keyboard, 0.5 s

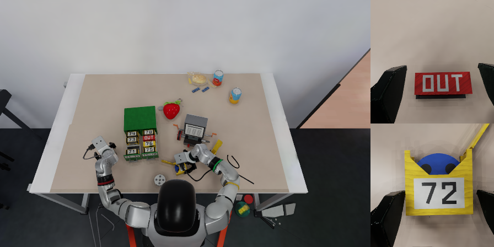R 10 1087 389, -47 87 -15, -31 0 95, 75. L -387 1020 451, -49 67 56, 76 1 65, 72. Camera 1107, 2 86 51, 100 -2 0

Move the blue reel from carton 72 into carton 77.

R> a1 x13
